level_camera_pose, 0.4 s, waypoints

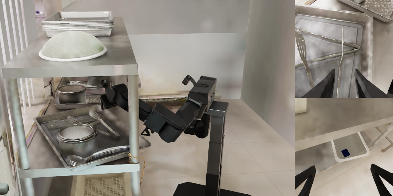R -20 1129 2347, -74 55 38, 35 -15 92, 100. L -214 616 1559, -47 70 54, 75 -1 66, 34. Base. Camera 740, 0 34 94, 100 0 0
R495782837426555538535485592100 L447654640453570554575499566034 B500500500

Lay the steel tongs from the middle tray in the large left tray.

R495782837426555538535485592099 L447654640453569554575499566034
